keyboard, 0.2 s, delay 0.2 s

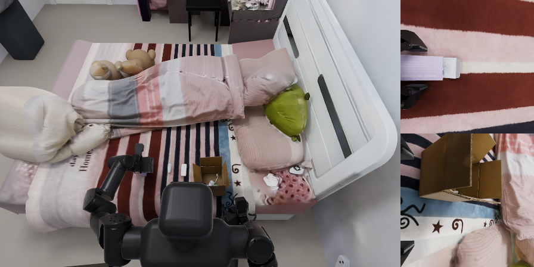R 182 1226 373, -15 55 82, 99 2 17, 105. L -354 1340 613, 0 95 31, 100 0 0, 52. Camera 1360, 1 83 55, 100 -1 0

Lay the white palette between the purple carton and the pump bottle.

L> d29 r18 s10 i2 e3 l1 z20
